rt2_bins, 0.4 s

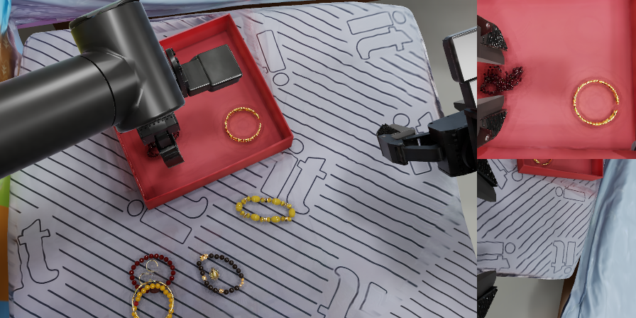R 410 -248 173, 58 1 -82, 15 -98 9, 82. L 498 99 24, 9 -2 -100, -97 -24 -8, 41. Camera 160 40 869, 31 -6 -95, -18 -98 0

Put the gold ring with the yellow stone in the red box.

0 128 128 128 128 128 128 0 109 124 159 128 131 128 148
